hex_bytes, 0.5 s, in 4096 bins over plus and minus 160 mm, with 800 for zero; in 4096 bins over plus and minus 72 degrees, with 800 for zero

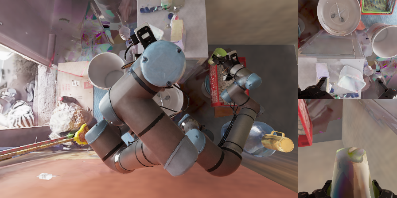R 460 864 412, -23 60 77, -96 -27 -8, 73. L 24 492 231, 0 89 46, -100 -1 1, 88. Camera 1396, 0 99 14, 100 0 0

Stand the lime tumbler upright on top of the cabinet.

35D8616A37B57878157D5800800800800800800000
